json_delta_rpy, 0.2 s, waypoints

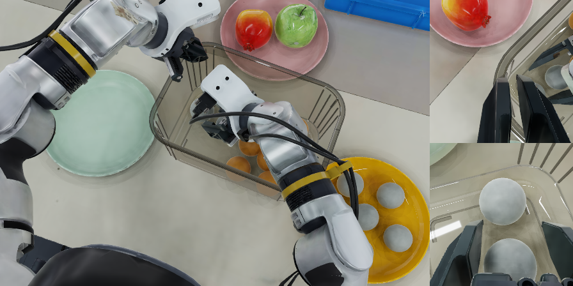R 367 60 22, 25 62 -74, 93 -37 1, 51. L 414 97 122, 38 -46 -80, -75 -66 1, 7. Camera 68 -43 695, 35 12 -93, 33 -94 0

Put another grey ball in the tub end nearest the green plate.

{"right": {"position": {"x": -6.8, "y": -44.2, "z": 60.2}, "rotation": {"roll": 0.4, "pitch": 0.2, "yaw": -0.1}, "grip": 0.64}, "left": {"position": {"x": -0.1, "y": -0.2, "z": 0.1}, "rotation": {"roll": 0.1, "pitch": 0.1, "yaw": 0.2}, "grip": 0.00}}
